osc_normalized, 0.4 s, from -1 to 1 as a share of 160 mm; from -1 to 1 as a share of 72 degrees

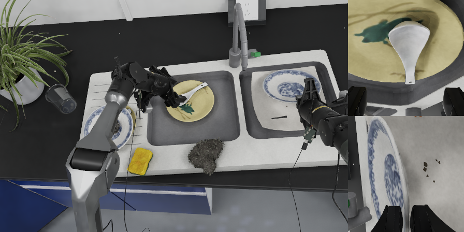R 467 -221 117, 73 11 -67, -66 -13 -74, 5. L 533 140 100, 32 -46 -83, 86 52 5, 60. Camera 19 -8 855, 48 17 -86, 7 -98 -16

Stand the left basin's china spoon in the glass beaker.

[-0.050, 0.013, -0.165, 0.000, 0.023, -0.002, 1.00, 0.014, 0.008, -0.252, 0.030, 0.029, 0.009, -0.22]
